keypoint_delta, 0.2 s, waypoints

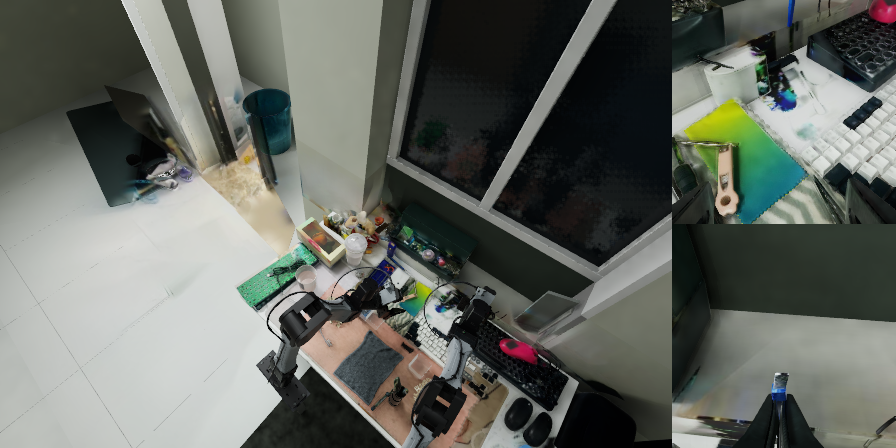R 528 1156 506, 53 36 76, 82 0 -57, 5. L 240 1192 497, 92 37 14, 15 0 -99, 64. Camera 1301, 0 81 59, 100 0 0

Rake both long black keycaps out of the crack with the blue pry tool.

R491507510503496499495496504 L500500500500498505500499496
